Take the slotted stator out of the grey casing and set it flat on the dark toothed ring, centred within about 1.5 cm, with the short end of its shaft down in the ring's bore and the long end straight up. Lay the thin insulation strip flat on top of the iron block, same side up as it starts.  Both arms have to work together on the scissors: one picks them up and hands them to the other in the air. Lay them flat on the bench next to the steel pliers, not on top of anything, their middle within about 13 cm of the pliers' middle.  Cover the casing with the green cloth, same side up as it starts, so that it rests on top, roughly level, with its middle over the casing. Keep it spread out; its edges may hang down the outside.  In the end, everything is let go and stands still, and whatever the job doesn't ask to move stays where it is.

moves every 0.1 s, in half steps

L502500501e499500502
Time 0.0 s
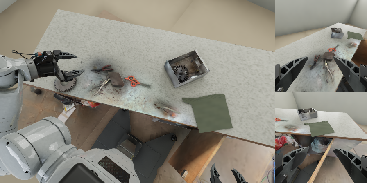C573 R589667209517559579598498480079e504643135 L428634326569558543552501415079e371631227

L505498506e496496507
L510494509501504498500e490492518
L517492514499506497500e485486527
L521490521498508499500e480482536
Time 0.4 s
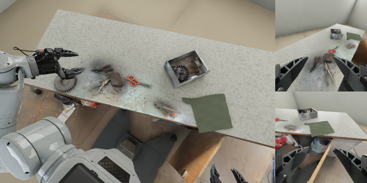C573 R589667209517559579598498480079e504643135 L430632329571557541550501413079e369629231

L526488525498510499500e478476543
L531488527499510497500e478472548
L537488529496510499500e479468554
L544488533496510501500e479462565
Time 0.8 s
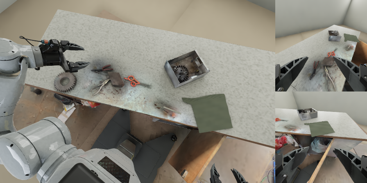C573 R589667209517559579598498480079e504643135 L438629334575556535543499410079e365623242

L550488535496510501500e481458572
L554492534492512499500e486452575
L560494536491512501500e492448584
L566498538491510503500e499444588
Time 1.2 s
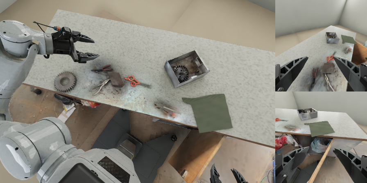C573 R589667209517559579598498480079e504643135 L450626342578557527536494407079e363613258

L573502536490510505500e509438591
L575506534487510508500e518434594
L580510534486508510500e528432595
L582516532488506511500e540432592
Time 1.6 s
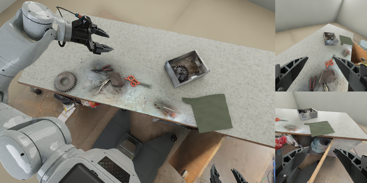C573 R589667209517559579598498480079e504643135 L466626349576563517531488406079e367599278

L586524527489506513500e549430589
L588530526488504517500e563430587
L592534521488502519500e576432585
L591538518491502520500e585432577
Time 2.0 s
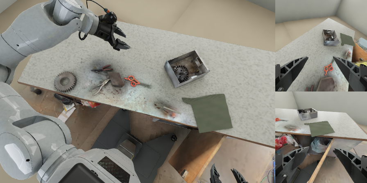C573 R589667209517559579598498480079e504643135 L485632353569572509530483406079e381586295

L587540517495500523500e594434568
L587540515497498524500e605442561
L586548508498498527500e614446551
L583550503500498527500e619452540
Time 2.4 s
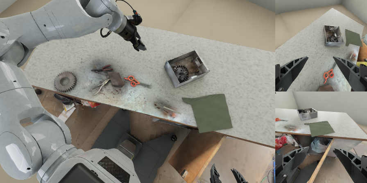C573 R589667209517559579598498480079e504643135 L504640355556583508534486407079e402574307

L582548499502498526500e623458529
L581546496504498527500e624464519
L578546493509498526500e625472508
L575542488511498525500e623478497
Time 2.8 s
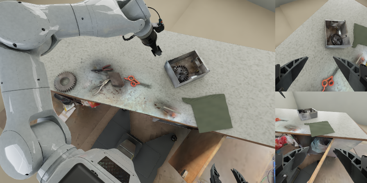C573 R589667209517559579598498480079e504643135 L521649354540591512537496407079e428566310

L573540483512498523500e622482486
L572536477512498521500e619488477
L571532474515498519500e612494471
L569526469515500518500e606500464
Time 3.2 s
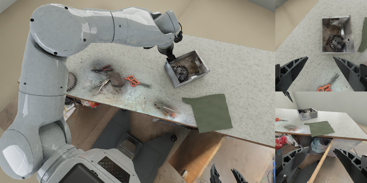C573 R589667209517559579598498480079e504643135 L537655348527594521538510408079e451564305

L566524464515502518500e599504458
L562522463516502516500e592506454
L561518461515502511500e582508453
L557514459516502509500e572510452
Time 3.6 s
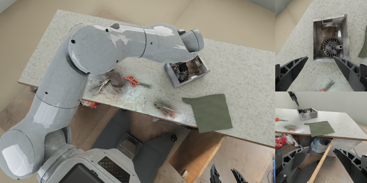C573 R589667209517559579598498480079e504643135 L550659340518593531536523409079e469565296

L551512458514504509500e563512453
L547512456512504508500e557512453
L540510460511502506500e547512456
L535508463509502505500e537510462
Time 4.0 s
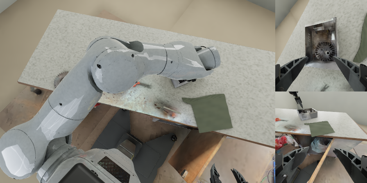C573 R589667209517559579598498480079e504643135 L559661331514591538533532411079e480567287

L529506469507502504500e531510468
L523504474508502502500e523508474
L514502481506502502500e514504481
L508502488e508502488
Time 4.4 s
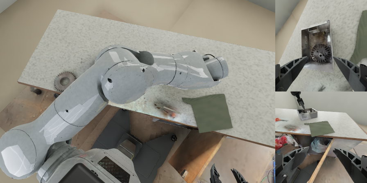C573 R589667209517559579598498480079e504643135 L563662326513590541531536412079e485568282

L503502497e504502495
hold
hold
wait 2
L498512506500500500460
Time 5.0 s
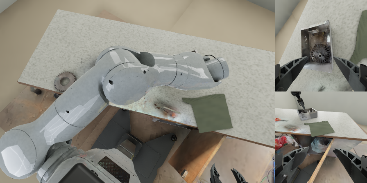C573 R589667209517559579598498480079e504643135 L564662326513590542531536412072e485569282

L499522510500500500460
L496526511500500500471
L496526511500500500490
L496526511
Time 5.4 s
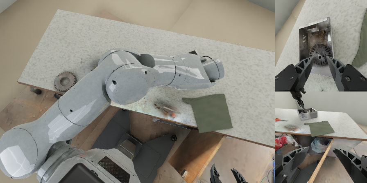C573 R589667209517559579598498480079e504643135 L563667327513590541530536412036e486572282

L496528513
L494528513
L494528513
L496526511
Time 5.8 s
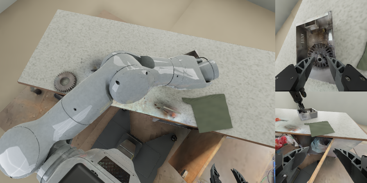C573 R589667209517559579598498480079e504643135 L562673330513590541530536412036e486576283

L496526511
L496526513
L494528513
L495518509
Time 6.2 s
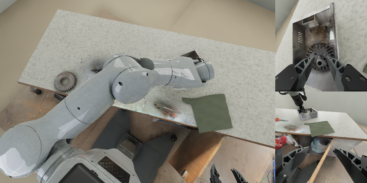C573 R589667209517559579598498480079e504643135 L562678331513590541530536412036e487580284

L497508503500500500464
L501500504500500500464
L499500504500500500479
L499500502500500500486
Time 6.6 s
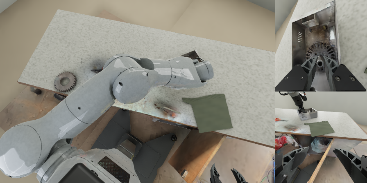C573 R589667209517559579598498480079e504643135 L562678332513590541530536412015e487580284

L499500502500500500486
L499500502500500500486
L501486503
L503470505
L506444506
L513422512
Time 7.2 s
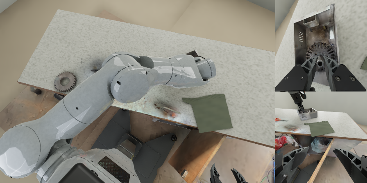C573 R589667209517559579598498480079e504643135 L561673331512591540530535411015e486577284

L514404515
L512394514
L513408512
L511428512
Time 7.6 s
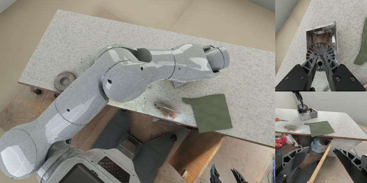C573 R589667209517559579598498480079e504643135 L562657333512591540530535411015e484569283

L508460509
L508476509
L504484508
L504486508
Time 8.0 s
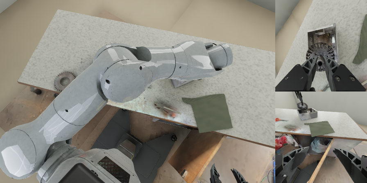C573 R589667209517559579598498480079e504643135 L563655333512591540530535411015e484568283

L504486508
L505488506
L503492505
L501496503
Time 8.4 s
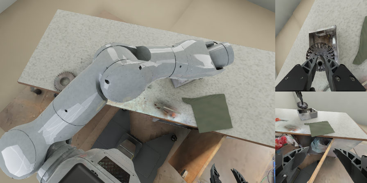C573 R589667209517559579598498480079e504643135 L563654333513590541530536412015e484567283

hold
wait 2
L483488501
L467476504
L441458508
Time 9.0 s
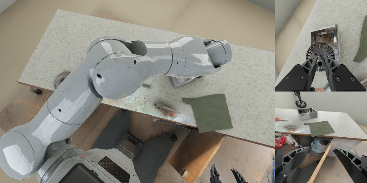C573 R589667209517559579598498480079e504643135 L559650334513590541530536412015e480562284

L422446507
L429452505
L446462504
L473484498e483470488
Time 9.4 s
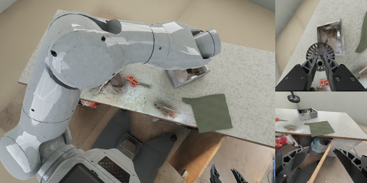C573 R589667209517559579598498480079e504643135 L547642336513590541531536412015e470550285

L490496497e500486487
L499502497
L499504497
L499504497
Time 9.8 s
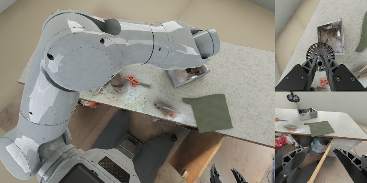C573 R589667209517559579598498480079e504643135 L546641336513590541530536412015e470548284

L499504497
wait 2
L495504503e500498500
L477506518500496500490e493496502
L451508541502490501490e486492504
L423510564501484503490e479488508
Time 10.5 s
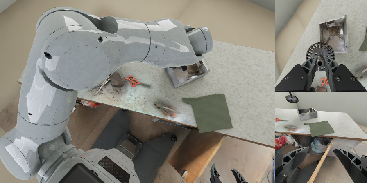C573 R589667209517559579598498480079e504643135 L540643340511590542534536413015e468547284

L395514578501480503490e472486510
L369516588501474503490e463482511
L342518593501470503490e458480512
L318520591499466502490e452478512
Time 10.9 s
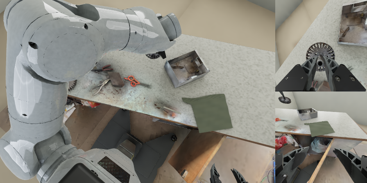C573 R589667209517559579598498480079e504643135 L518646355505590543547536419015e462544286

L296520580497462501490e446478512
L278520566497458497490e440476510
L265522545495456494490e437476507
L256524523494454494490e436480505
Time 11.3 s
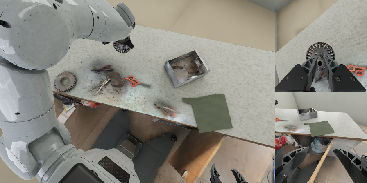C573 R589667209517559579598498480079e504643135 L469652369495592540571531437015e448539289

L258526494492452491490e434482504
L264530469493450489490e432484502
L277532444494450487490e433486500
L297534420494450486490e434488496
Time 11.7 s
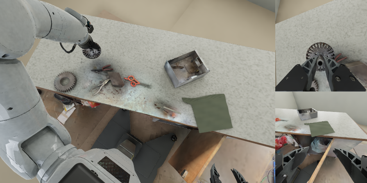C573 R589667209517559579598498480079e504643135 L424658363491594533591521464015e435536289

L321534403495452484490e437492495
L345536392495454484490e441494494
L369534389495456484490e446498493
L395532389495460484490e450500492
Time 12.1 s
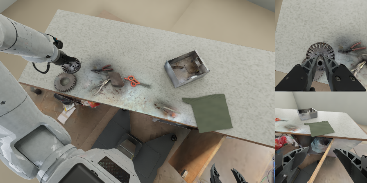C573 R589667209517559579598498480079e504643135 L394665342493596528599509493015e423535288

L418528396496466486490e456500492
L439524409497470489490e463500492
L457518425499474491490e471500493
L472512443500482494490e480500496
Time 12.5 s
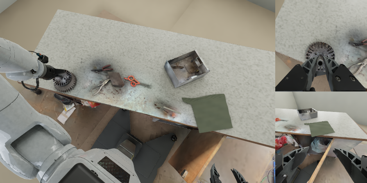C573 R589667209517559579598498480079e504643135 L383669326495596526599501512015e416536287

L486508464499490496490e490500497
L495504484e496500499
hold
hold
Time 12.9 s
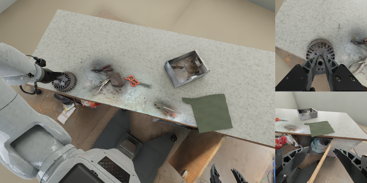C573 R589667209517559579598498480079e504643135 L381670323496597526599500515015e414536287

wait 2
L498516508e497514516
L493548521e490540543
L492556525e487548548
L494532511e494528525
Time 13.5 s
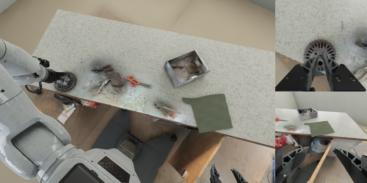C573 R589667209517559579598498480079e504643135 L380677326496597526599500516015e413542292

L497508503
hold
hold
hold
L500500500499500502516
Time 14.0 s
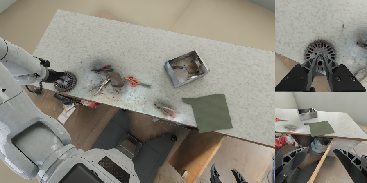C573 R589667209517559579598498480079e504643135 L380678326496597526599500516016e413542293

L500500500500500500516
L500500500500500500512
hold
L501502496
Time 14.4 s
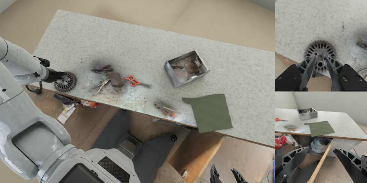C573 R589667209517559579598498480079e504643135 L380678327496596526599500516029e413542293

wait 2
L501486498
L500472500
L499446502
L500430500e511450447
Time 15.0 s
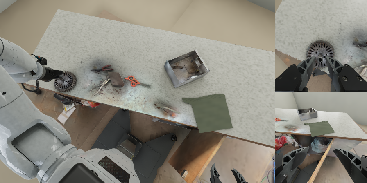C573 R589667209517559579598498480079e504643135 L380670326496597525599500516029e416538290

L499436504e502456446
L500450506
L501474503
L500490500
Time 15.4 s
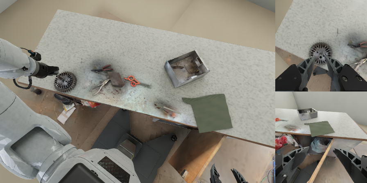C573 R589667209517559579598498480079e504643135 L380663326495597526599500516029e417532283

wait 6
L503498503500502500500e502500501
L512498514499508502500e510500503
L526496529499518504500e517502507
L543494543498526508500e526502510
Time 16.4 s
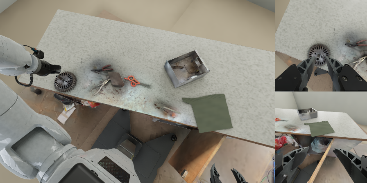C573 R589667209517559579598498480079e504643135 L384662330496597525600502507029e420532283

L558494554497534510500e536504512
L577496562497542510500e543506516
L593500563496548511500e550508516
L613506561496554513500e556512516
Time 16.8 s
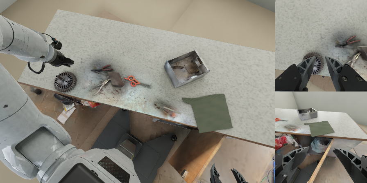C573 R589667209517559579598498480079e504643135 L401661341496597524597510476029e429534286

L633512557496558513500e562516518
L654520549496562513500e566520517
L671528536494566513500e569524516
L687536518493568510500e571528514
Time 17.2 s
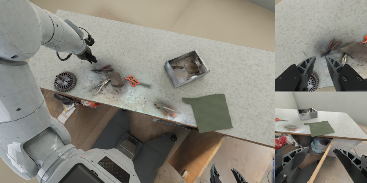C573 R589667209517559579598498480079e504643135 L432665350497598521575516436029e442537289

L697544495493568508500e572532512
L706550471492568506500e573536509
L712556446491568503500e572538506
L711558423491566501500e568542505
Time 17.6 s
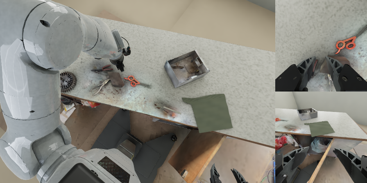C573 R589667209517559579598498480079e504643135 L473674343501599516536515408029e456544290

L707558398490564497500e565542502
L696552378489560494500e559542498
L682546363490556493500e556542495
L668538354488552490500e552542494
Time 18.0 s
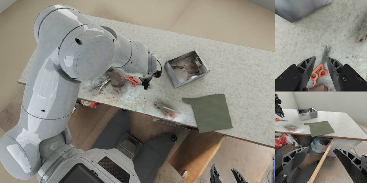C573 R589667209517559579598498480079e504643135 L511684318510599508494508401029e468552289

L649528350487546488500e547540492
L631518353487540488500e541536490
L611510363489534488500e535534490
L591504380489528488500e528530492
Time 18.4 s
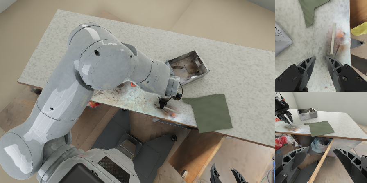C573 R589667209517559579598498480079e504643135 L536687290518598496468502405029e476559287

L570500400490520491500e521524494
L548498427494514494500e516518495
L530498457495508494500e509510497
L514500483e504504499
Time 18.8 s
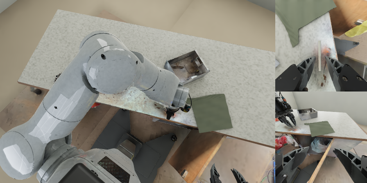C573 R589667209517559579598498480079e504643135 L544687278522597490459500409029e479562286

L503502497
L503502499
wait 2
L502502501500500500495
L502504501500500500495
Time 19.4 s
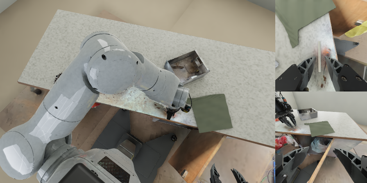C573 R589667209517559579598498480079e504643135 L544687277522597490459500409026e479563286

L502506501
L501508503
L501506503e493512515
L500504500e493512517
